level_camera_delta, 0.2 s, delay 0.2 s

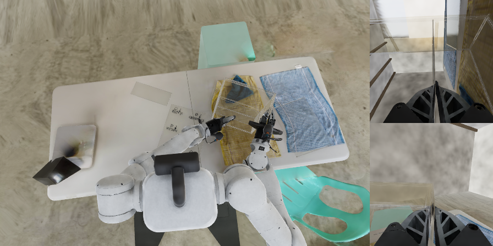R 384 984 401, 35 -3 94, 94 -2 -35, 3. L 256 1171 430, 90 3 43, -4 100 1, 2. Camera 1291, -1 95 32, 100 1 0

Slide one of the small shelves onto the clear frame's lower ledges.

R500500500500500500497 L501508501498500495498
